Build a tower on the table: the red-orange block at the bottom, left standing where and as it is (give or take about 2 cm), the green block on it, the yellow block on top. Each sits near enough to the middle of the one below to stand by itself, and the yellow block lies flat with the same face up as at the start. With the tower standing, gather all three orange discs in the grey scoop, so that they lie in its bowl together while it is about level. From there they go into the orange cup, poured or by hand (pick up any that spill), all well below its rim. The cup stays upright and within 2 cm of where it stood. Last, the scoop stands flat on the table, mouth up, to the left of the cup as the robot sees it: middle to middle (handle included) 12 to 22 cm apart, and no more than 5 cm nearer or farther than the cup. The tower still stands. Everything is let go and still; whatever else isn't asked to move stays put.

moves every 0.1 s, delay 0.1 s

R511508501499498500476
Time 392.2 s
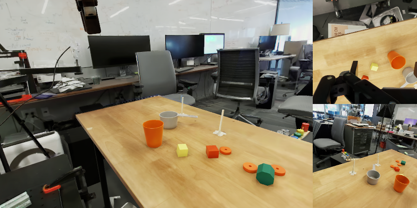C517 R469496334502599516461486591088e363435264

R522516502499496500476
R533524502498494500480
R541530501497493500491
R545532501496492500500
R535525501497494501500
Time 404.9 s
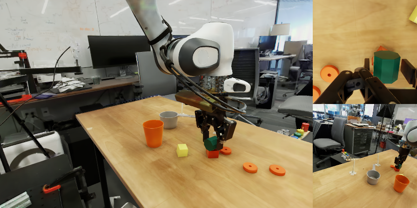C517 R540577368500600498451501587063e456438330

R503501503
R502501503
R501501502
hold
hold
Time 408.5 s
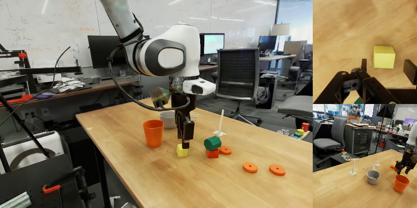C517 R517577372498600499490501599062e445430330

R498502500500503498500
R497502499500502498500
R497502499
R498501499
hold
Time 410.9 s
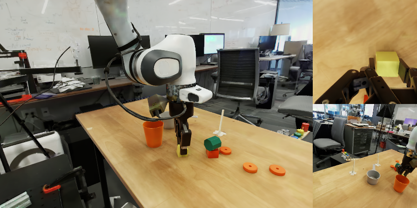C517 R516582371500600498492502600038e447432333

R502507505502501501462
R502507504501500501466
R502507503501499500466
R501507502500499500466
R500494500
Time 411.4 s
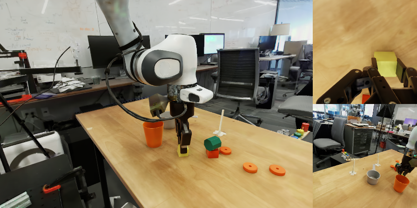C517 R516582372500600500493500600034e447432331

R499480498
R505459495499495500490
R511439492499492501490
R522432488499485501490
R531433486499480501490
R536448484498477500490
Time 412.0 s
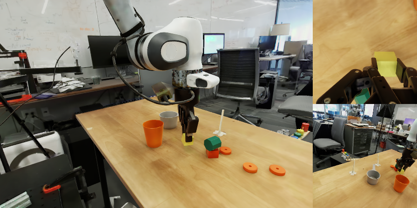C517 R523568373500600502482498598034e445429327

R536464483498478500490
R525479486497483501490
R522489489496485501490
R521494492496486501490
R518497494496488501490
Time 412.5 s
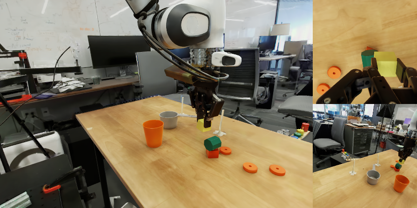C517 R534559370500600503462498592034e446427323

R516502494497490501490
R513504494497491501490
R510505494497493501490
R508505495497494500490
R506504496498495500490
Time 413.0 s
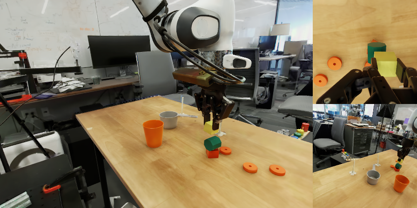C517 R539562369500600501453499588034e450430324

R504504497498497500490
R504504497
R504503497
R504500498
R504498498
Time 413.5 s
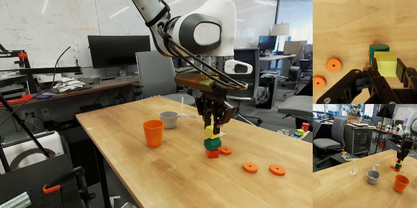C517 R539565368499600500452499588034e451432326

R503495498
R503495498
R503494498
R503494498
R502495498
R501496497
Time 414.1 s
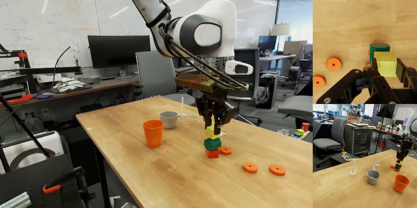C517 R540565369500600501452499588034e452432326

R500497497
R499497497
R499497498
R499497498
R498498498
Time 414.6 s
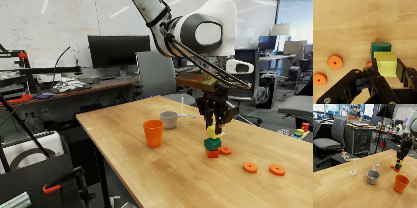C517 R540564368500600500451500587034e452432326

R498499498
R497499498
R497500498
R497500498
R498500498
R498500499
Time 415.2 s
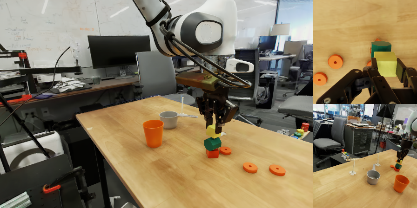C517 R540564368500600500451500587034e452432325

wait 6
R500502500
R499504499
R500506499
R500507500
R502507501
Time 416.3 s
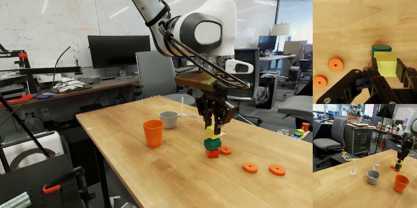C517 R539565367499600499451500587034e451431325

R503507501
R504507502
R504507502
R505507503
R505507503
R505507503501500499525
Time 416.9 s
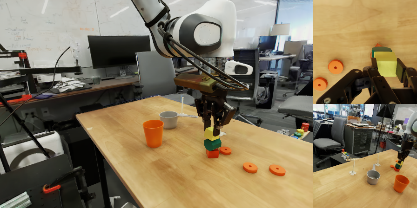C517 R538565367499600499451500587034e451431325

R505507503501500499525
R505506503501500499525
R505506503501500499517
R504505503501500499507
R503503503
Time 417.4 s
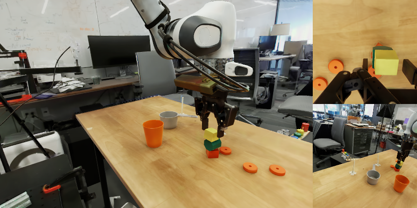C517 R539567367500600499451501587059e452432325

R501489502
R500475501
R509461492
R516449482
R525461472499499502505
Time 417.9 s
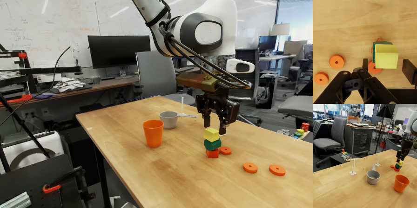C517 R542561367501600501452500588059e452431324

R531478466499498502505
R532495466498498502500
R530514470498497502500
R529526476498497502500
R527532482498497502500
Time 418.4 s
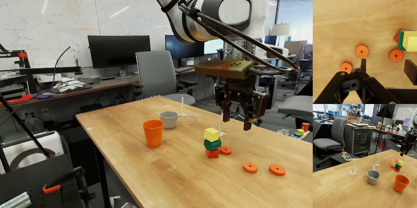C517 R553558354501600500452500588064e455432321

R524538489
R522541494
R517535499
R513533502
R510528504
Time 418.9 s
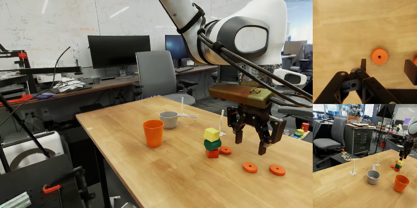C517 R559572349500600497452502588064e464440323

R508525505502498500500
R506515505503498500500
R506513505503498500500
R505510505
R505510505
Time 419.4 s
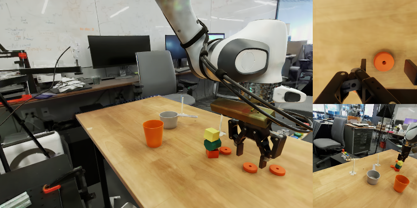C517 R560580349500600498452502588064e467445325

R504509505
R504508505
R504507505
R504507505
R504508505
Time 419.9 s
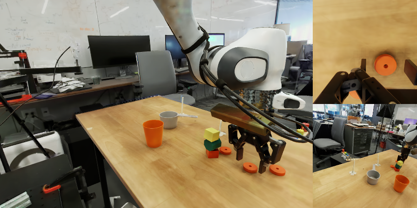C517 R560584349500600498452501588064e469447325

R504506504
R504503504
R504501504
R503499505
R503498505
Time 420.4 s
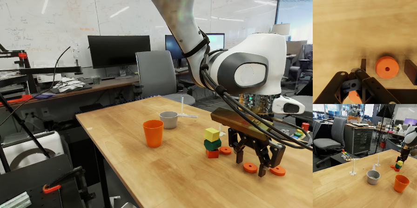C517 R560586349500600499452501588064e470448325

R503498504
R502499502
hold
hold
hold
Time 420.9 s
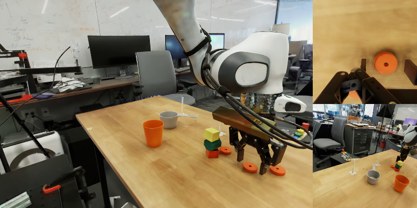C517 R561585350500600500450500587064e470448325

hold
hold
hold
R498500500499500501460
R498501500499500501460
R499501500499500500460
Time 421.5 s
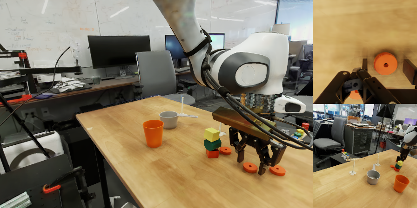C517 R561586350500600500450500587050e470449325

R499501500499500500460
R499501500499500500461
R499501500499500500464
R499501500499500500464
R499501500499500500464
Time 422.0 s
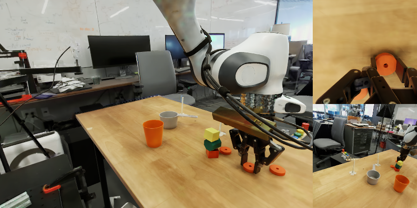C517 R561586350500600500450500587036e470447325

R500488496
R501475492
R501452487
R500432483
R490420492
R480418503
R469436516
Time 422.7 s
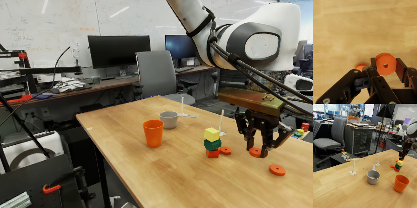C517 R563566349499600501450499586036e465441322

R462457524
R460473527
R468486517498502500490
R470492517498502500490
R471493518498503499490
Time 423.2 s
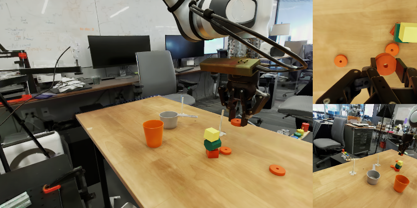C517 R553555362499600502449498586036e456433322

R469493524498503499490
R474492520498502499490
R473493523
R473495524
R471496527
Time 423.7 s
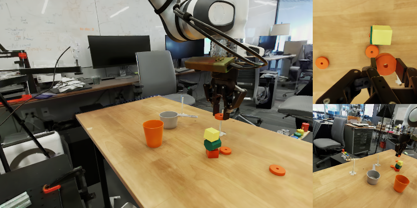C517 R545555374498600501449498586036e452432325

R475496520
R475497522
R475498523499502498490
R473500528499502498490
R478500521499502498490
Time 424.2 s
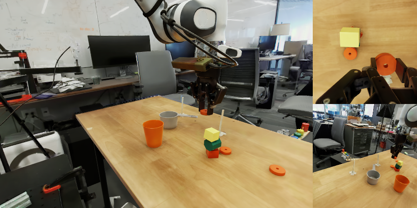C517 R536555387498600501449498586036e450432329

R478502523499502498490
R479504525499502498490
R478506530498502497490
R484505524498502497490
R485507527499502497490
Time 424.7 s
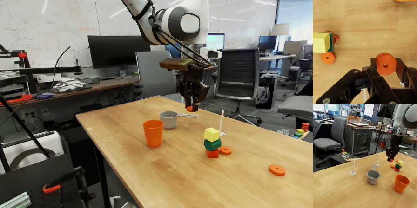C517 R526556398497600500449498586036e447433332

R486507530499502497490
R485509535499502497490
R490507528499502497490
R489509530499502497490
R489510532499502497490
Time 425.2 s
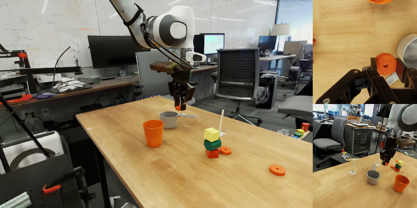C517 R518559410497600500450498586036e446435337

R489510532500502497490
R488511534500501497490
R489511531499501497490
R492510528499502497490
R497507519499502497490
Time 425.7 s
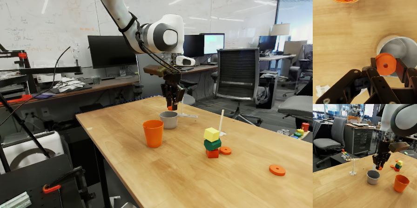C517 R511563422497600500449498586036e445439342

R499507515499502497490
R501506512500502497490
R500506511500502497490
R500506510500502497490
R501505509500502497490
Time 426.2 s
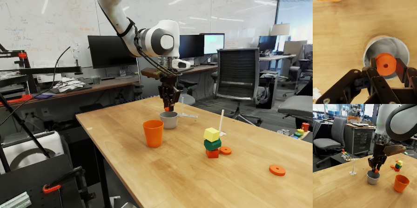C517 R509566426497600500450499586036e445442345

R502506508500501497490
R503507507500501497490
R504508506500502497490
R504507505500502497490
R504504504500502497490
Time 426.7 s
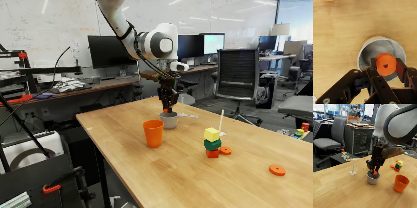C517 R508569428497600499450499586036e445443347

R504502503500501497490
R505500503500501497490
R505499503500501497490
R505499502500502497490
R504499502500502497490
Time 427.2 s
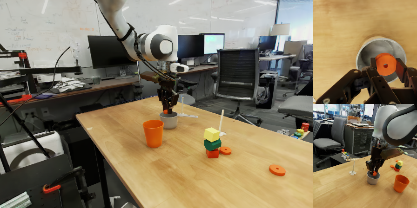C517 R508569429497600499450499586036e446444347

R503499502500501497490
R502500501
hold
hold
hold
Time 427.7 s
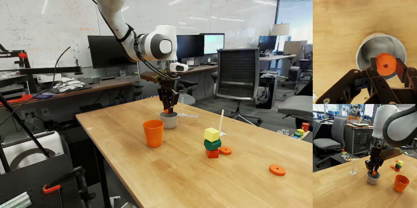C517 R509569429500600499450500587036e446445348

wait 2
R499510497
R499520496
R499526496
R499528496
R499519497500500501514
R499510498501500501506
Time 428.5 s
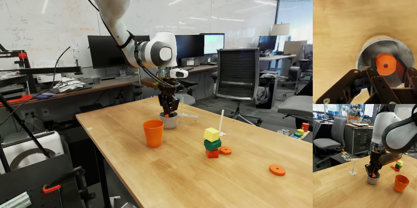C517 R509577428500600499450501587036e447447349

R500502499501500501506
R500498500
R499497500
R499497500
R499497500
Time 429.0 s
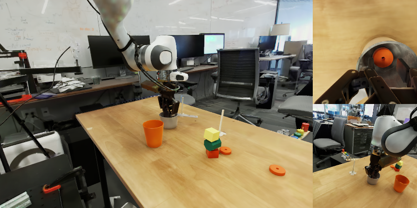C517 R509578428500600499451501587042e447448350

R499497500
R499497500
R499497500
R498498500
R498499499
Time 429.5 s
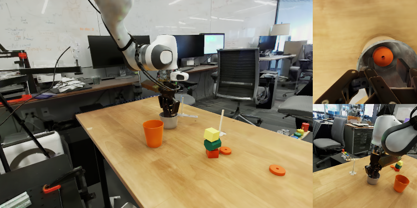C517 R509578429500600500451500587042e447448350

R498500499
R498500498
R498486497
R497473495
R502453486
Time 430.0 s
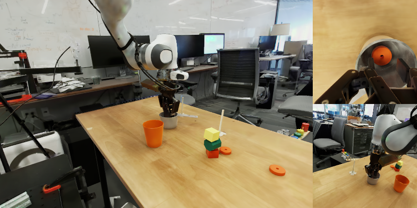C517 R509575429500600500451500587042e447446348

R506439476
R515447465499500500522
R521461457498500500522
R524477453498500500518
R518490463498500500508
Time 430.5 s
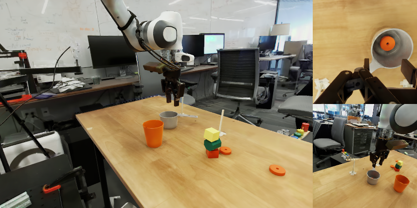C517 R516557420499600502451498587064e446437340

R519498464
R521502465
R525503462
R522502469
R523503469
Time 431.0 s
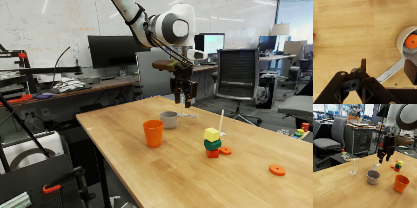C517 R524557407499600500451499587064e448435335

R525505469
R528507466
R523506472
R525508472
R527510471
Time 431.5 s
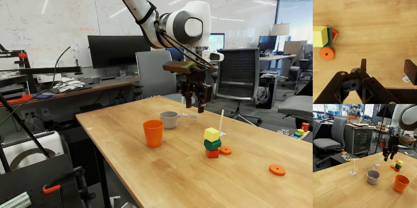C517 R533558396498600500451499587064e451435332

R530512469
R526512475
R528514474
R530516473
R533518470
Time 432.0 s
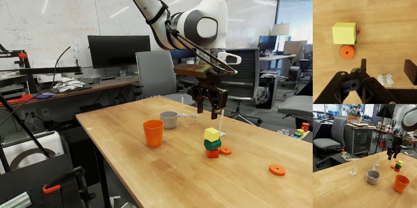C517 R541561385498600500451499587064e455436329

R529516476
R531517476
R534517476
R538518474
R534516479
